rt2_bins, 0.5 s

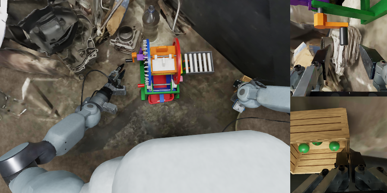R 384 -465 49, 41 -28 -87, 56 83 0, 3. L 493 120 111, 79 -52 -31, -36 0 -93, 42. Camera 104 48 1194, 22 -2 -98, -9 -100 0

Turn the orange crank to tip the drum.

0 128 128 128 128 128 128 255 148 115 120 128 130 128 148
